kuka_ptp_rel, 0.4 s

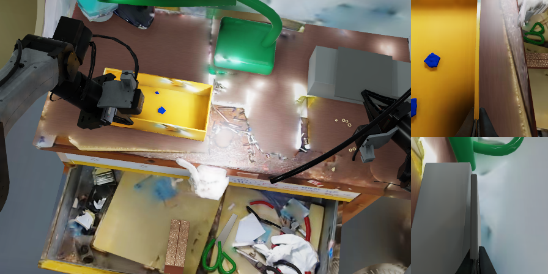R joints -31 130 55 63 -62 -100, 472 -419 77, 84 53 -10, 9 5 100, 3. L joints -16 137 110 -55 39 83, 440 76 48, -8 -64 -77, -98 18 -5, 3. Camera 7 16 843, 44 -11 -89, -6 -99 9

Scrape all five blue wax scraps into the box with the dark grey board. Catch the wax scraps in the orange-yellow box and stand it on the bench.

R: GRIP(0.0)
L: PTP_REL {A1 0.02, A2 0.17, A3 0.20, A4 -0.05, A5 0.13, A6 0.22}
L: GRIP(0.0)
